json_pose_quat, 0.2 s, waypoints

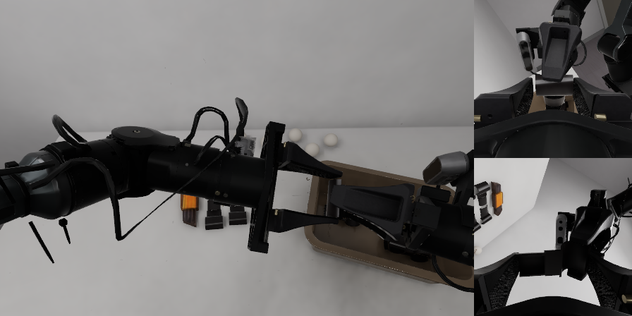R 194 -98 300, 46 87 -18, -37 37 85, 80. L 188 -67 323, -10 -98 -20, -87 18 -47, 46. Camera 17 31 586, 66 1 -75, 0 -100 -2
{"right": {"position": [0.194, -0.098, 0.300], "rotation": [0.312, -0.016, 0.768, 0.560], "gripper": 0.080}, "left": {"position": [0.188, -0.067, 0.323], "rotation": [0.351, 0.362, -0.684, 0.527], "gripper": 0.046}}

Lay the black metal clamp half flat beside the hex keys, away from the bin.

{"right": {"rotation": [0.311, -0.015, 0.768, 0.559], "gripper": 0.069}, "left": {"position": [0.187, -0.067, 0.323], "gripper": 0.035}}
